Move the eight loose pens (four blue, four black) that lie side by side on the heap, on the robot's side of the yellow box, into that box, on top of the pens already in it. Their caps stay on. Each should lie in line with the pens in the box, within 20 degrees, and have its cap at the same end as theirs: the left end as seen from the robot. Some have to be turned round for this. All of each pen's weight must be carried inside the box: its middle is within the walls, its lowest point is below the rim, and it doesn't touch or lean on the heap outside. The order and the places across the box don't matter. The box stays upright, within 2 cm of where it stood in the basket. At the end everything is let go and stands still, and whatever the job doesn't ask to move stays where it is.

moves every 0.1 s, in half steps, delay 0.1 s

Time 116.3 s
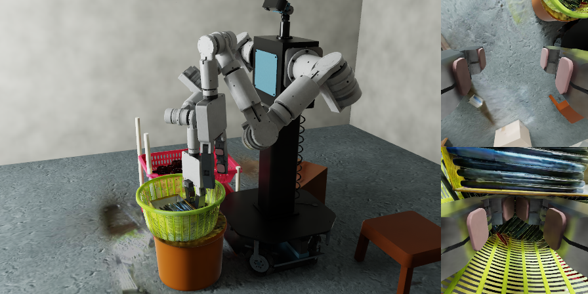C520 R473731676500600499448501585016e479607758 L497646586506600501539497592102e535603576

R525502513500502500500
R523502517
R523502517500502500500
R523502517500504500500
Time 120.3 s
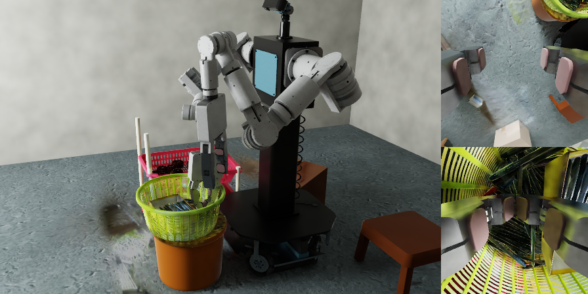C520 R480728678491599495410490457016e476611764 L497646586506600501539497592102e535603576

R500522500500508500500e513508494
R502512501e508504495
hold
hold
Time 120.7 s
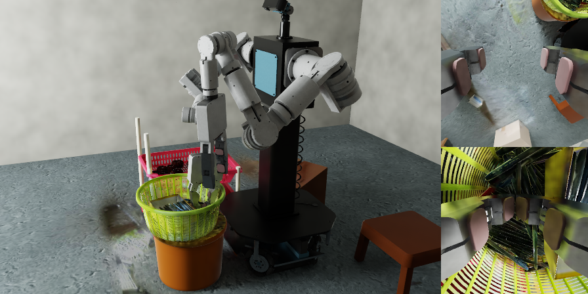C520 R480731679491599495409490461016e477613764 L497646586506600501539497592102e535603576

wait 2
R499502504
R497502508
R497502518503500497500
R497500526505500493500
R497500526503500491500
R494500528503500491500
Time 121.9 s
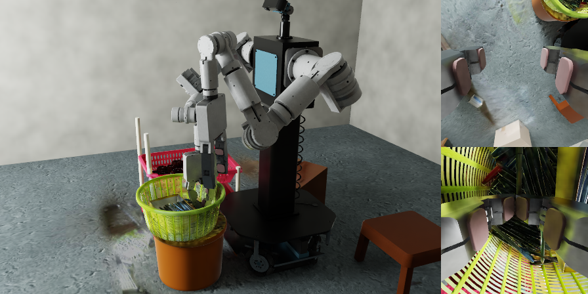C520 R479731687501600500408501460016e473612768 L497646586506600501539497592102e535603576

R494500528505502491500
R495500526505500491500
R496500528503500491500e496506511
R496500528503500491500e495508513
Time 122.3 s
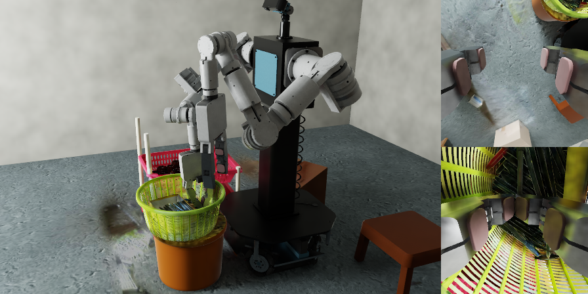C520 R479730693508600503409509460016e471612771 L497646586506600501539497592102e535603576

R498494516502500494500
R499484504
R501468485498500506500
R504454467495500513500
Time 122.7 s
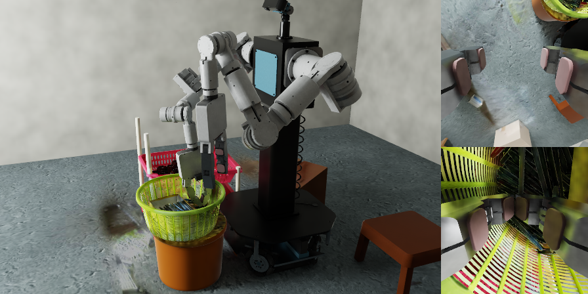C520 R478728696511599504409511460016e470613772 L497646586506600501539497592102e535603576

R504450461492500516500
R503452463493500514500
R501472479497498509500
R503492492
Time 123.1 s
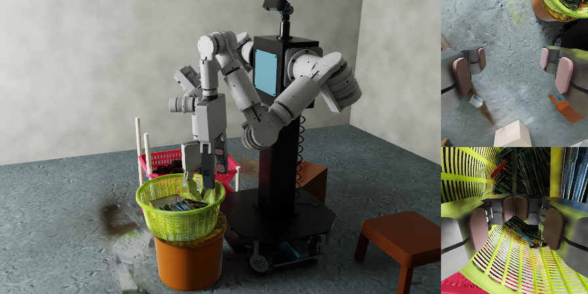C520 R479719689501600500408501461016e470610771 L497646586506600501539497592102e535603576

hold
hold
hold
R500514500e504506501
R498538499e510518502
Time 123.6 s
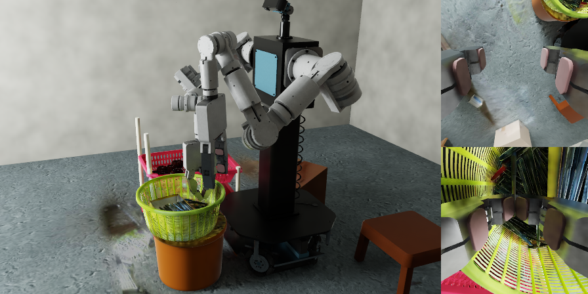C520 R479719688500600500408500460016e470610770 L497646586506600501539497592102e535603576

R502544501e514522503
R504522501e508512503
R502506501
hold
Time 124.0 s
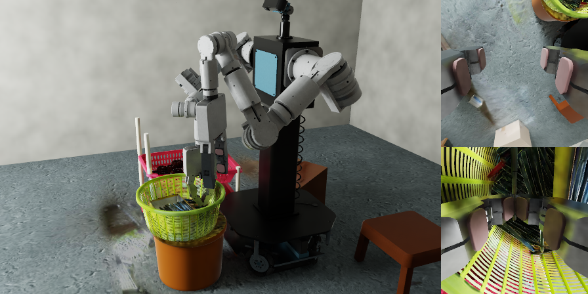C520 R479725689500600500408500460016e472613770 L497646586506600501539497592102e535603576

hold
hold
R505506491500498500512
R511512483500496500512
R510510485
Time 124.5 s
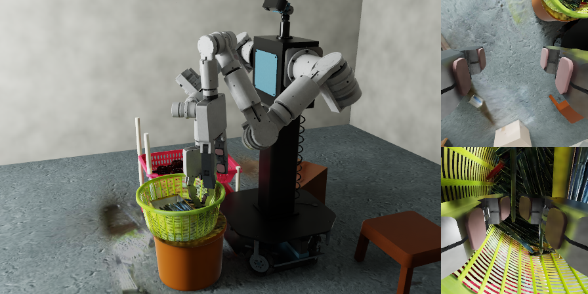C520 R479726688500600500409500460027e473613769 L497646586506600501539497592102e535603576

R505514493
R501520498
R501522503
R501518503
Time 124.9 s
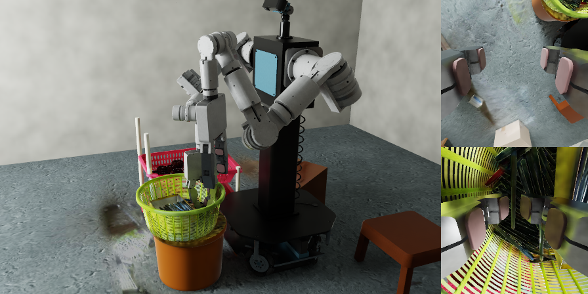C520 R480729686500600500409500459028e475613768 L497646586506600501539497592102e535603576

R500514500
R500512500
R502510501501500498486
R502508501501500498486
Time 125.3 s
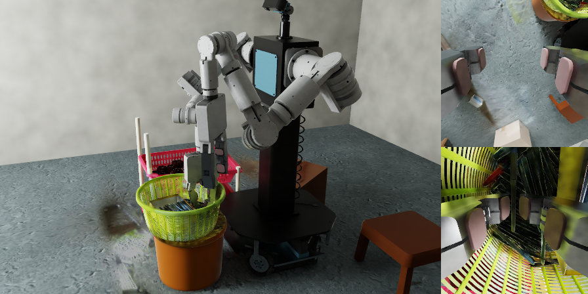C520 R480732686500600500409500459021e475614767 L497646586506600501539497592102e535603576

R500504500
hold
R500498500
hold
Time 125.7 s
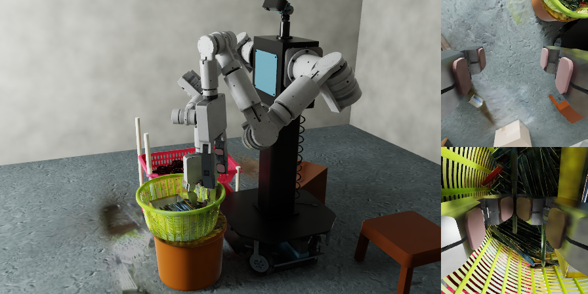C520 R480733686500600500409500459014e476614767 L497646586506600501539497592102e535603576

R502498501
R500498500
R500498500
R500496500e503508503
R500490500e500506504
R503484499
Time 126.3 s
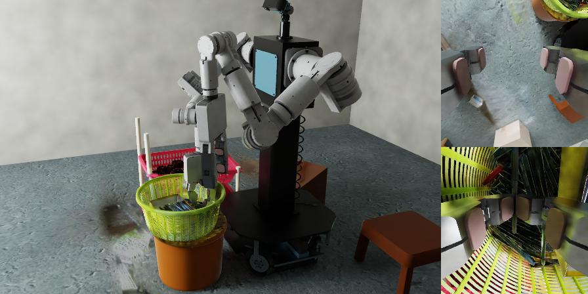C520 R480732686500600500409500459014e476614767 L497646586506600501539497592102e535603576

R498458499500496500500
R494436498499490502500
R486430493499490502500
R479432492500490500500
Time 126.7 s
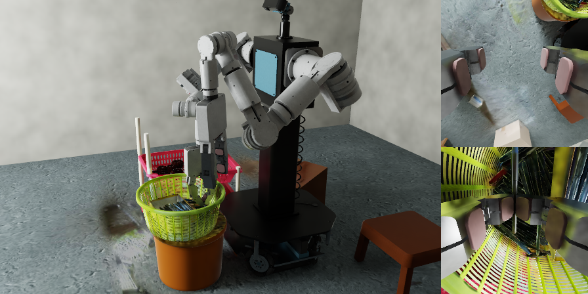C520 R480722686500600500411500455014e474611767 L497646586506600501539497592102e535603576

R473426488498488499500
R465420485498488499500
R476452491500494500500
R492488497
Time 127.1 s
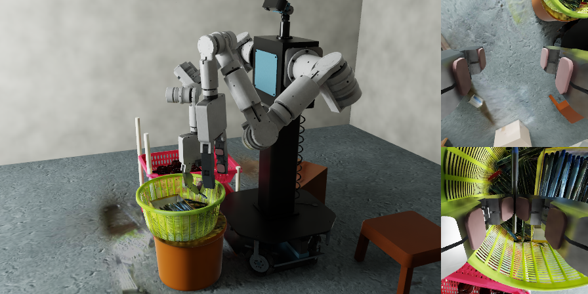C520 R474708684500600500415500448014e470604765 L497646586506600501539497592102e535603576

hold
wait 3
R487504489499500502500e501496496
R456514462493500506500e505488487
R419524438490502511500e508480477
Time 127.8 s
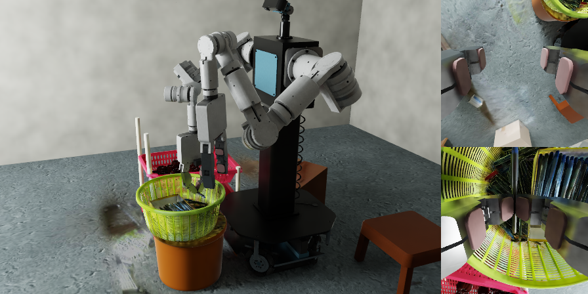C520 R472708681499600499415499448014e470602764 L497646586506600501539497592102e535603576

R390530434491502514500e514472469
R383528442492500516500e517470466
R398522460494500515500e514474473
R434514478497500509500e508484484
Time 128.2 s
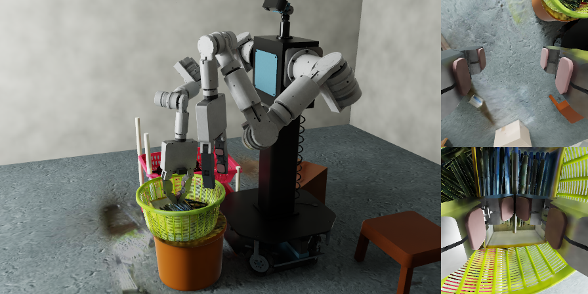C520 R449714669489599492416486448014e473597759 L497646586506600501539497592102e535603576

R476504491e501494496
R496500499
hold
hold
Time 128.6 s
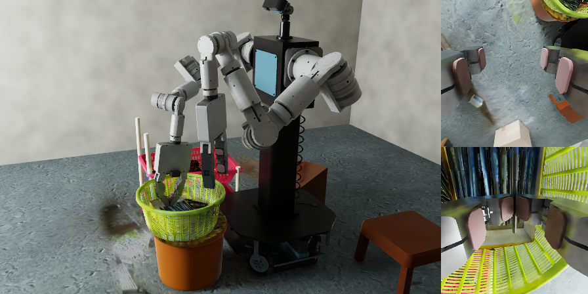C520 R443715667486599491416483449014e474596757 L497646586506600501539497592102e535603576

hold
R500512500
R500524500
R502518501500500500512
R502506501500500500512
hold
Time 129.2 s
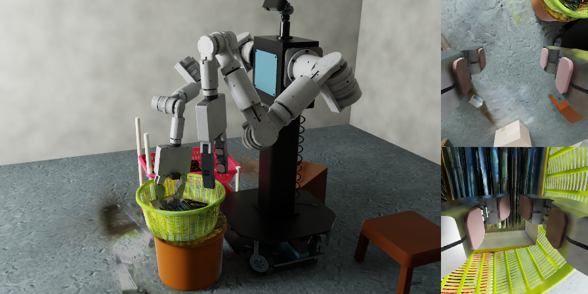C520 R443718667486599491416483449024e475596756 L497646586506600501539497592102e535603576

R500498500
R500488500
R502478501
R510466508501506498491
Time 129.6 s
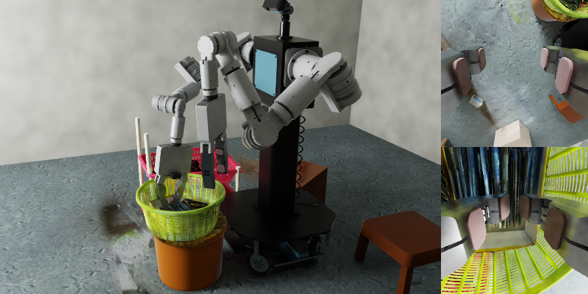C520 R444716667486599491416483448025e474596757 L497646586506600501539497592102e535603576

R516460514501512496492
R529456526501516496500e483512522
R542456537502518494500e480520531
R554454544501522492500
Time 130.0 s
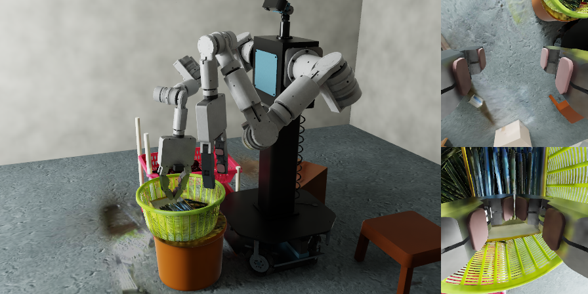C520 R449708671488599493411486457016e471596760 L497646586506600501539497592102e535603576

R558450549503524492500
R557450553503524492500
R558450551501524492500
R558450551503524492500
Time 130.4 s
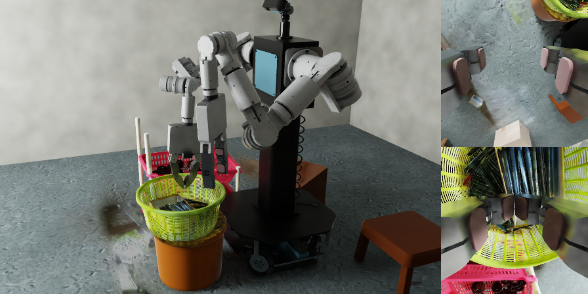C520 R461697682493600497404492474016e467599766 L497646586506600501539497592102e535603576

R558448551503524492500
R560448552501524492500
R558448551501526492500
R532472529501554496500e495504509
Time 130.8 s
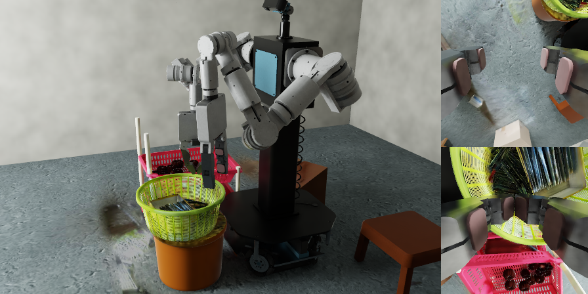C520 R474686694499600500400499493016e464601770 L497646586506600501539497592102e535603576

R506494507500582500500e504508500
R500500500500588500500
R503500499500588500500
R504500500500588500500
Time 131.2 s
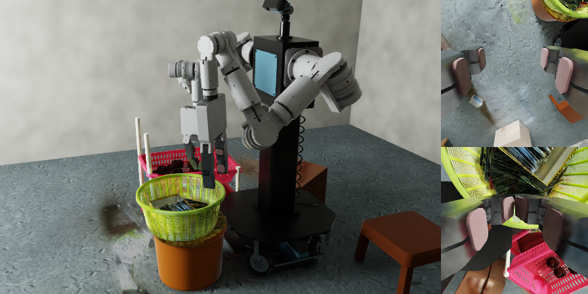C520 R476684696499600500414499551016e465603771 L497646586506600501539497592102e535603576

R504498500498588499500
R503500499499550497500
R503500499501510498500
hold
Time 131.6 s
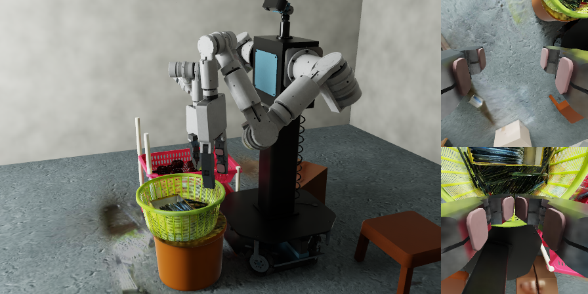C520 R477684696500600500448500585016e468608770 L497646586506600501539497592102e535603576

hold
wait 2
R492520499e498508510
R470568500e495522526
R448620508e492536546
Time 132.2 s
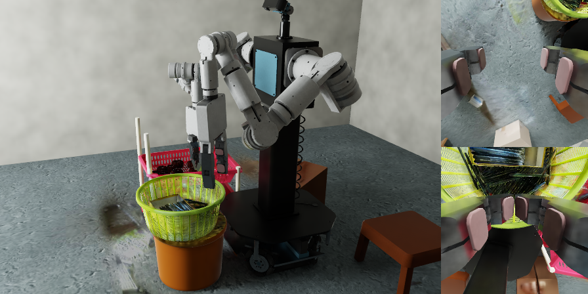C520 R475687695500600499447501585016e468608771 L497646586506600501539497592102e535603576

R435648525e492542557
R437642537e492540555
R456598533e495526541
R482540519e497512520
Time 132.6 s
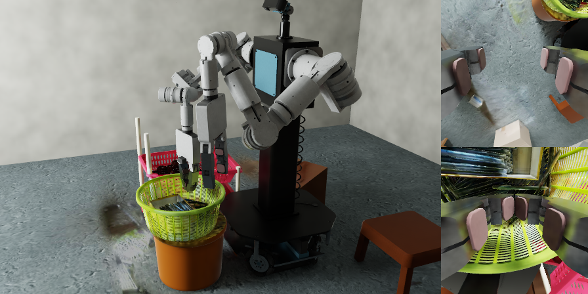C520 R463714699500600500448500585016e467615779 L497646586506600501539497592102e535603576

R498508506
hold
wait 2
R493526491e505504498
R479578482e513508488
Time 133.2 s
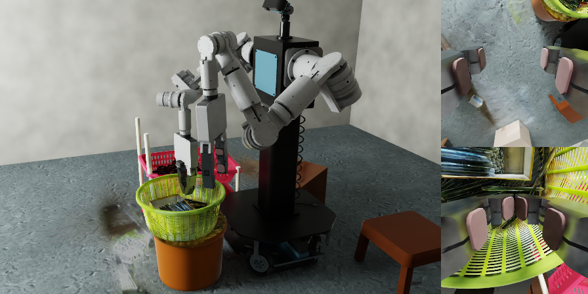C520 R461719700500600500448500585016e467617781 L497646586506600501539497592102e535603576

R479590488e516510487
R492546499e508508495
R500508500
hold
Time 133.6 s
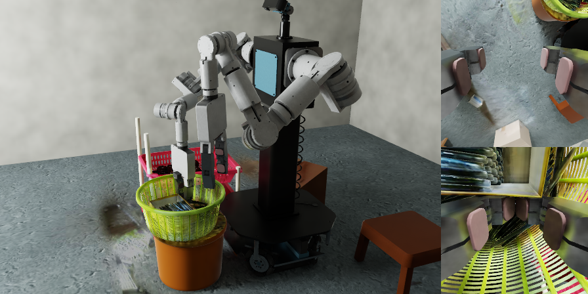C520 R458730697500600500448500585016e469618779 L497646586506600501539497592102e535603576

hold
hold
R509502505
R519502511
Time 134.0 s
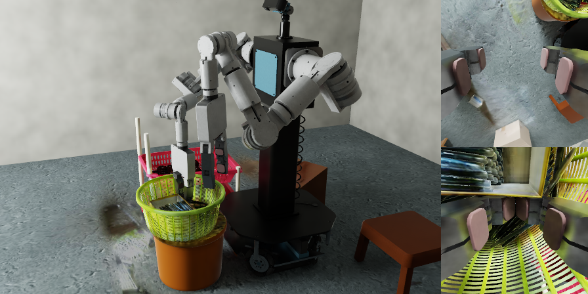C520 R458730697500600500448500585016e469618779 L497646586506600501539497592102e535603576

R522502517
R523502517
R514494509
R505486504
